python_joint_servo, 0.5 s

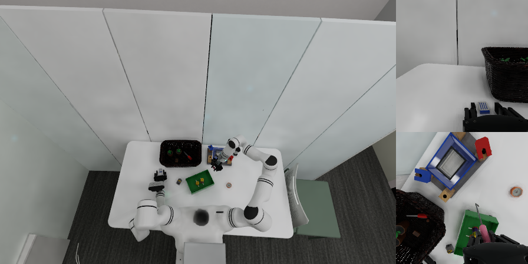R joints 74 78 33 68 -70 69 90, 344 -84 172, -10 28 -95, -75 -65 -11, 14. L joints 8 -114 -36 -56 98 49 37, 355 291 17, 91 17 -38, 18 -98 -1, 36. Camera -141 22 1462, 50 1 -86, 3 -100 1
right.servo_j([1.286, 1.355, 0.576, 1.188, -1.223, 1.199, 1.562])
right.gripper.move(0.014)
left.servo_j([0.140, -1.997, -0.634, -0.971, 1.704, 0.857, 0.640])
left.gripper.move(0.036)

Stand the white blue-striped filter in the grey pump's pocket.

right.gripper.move(0.000)
left.servo_j([0.085, -1.995, -0.594, -0.933, 1.636, 0.885, 0.627])
left.gripper.move(0.000)
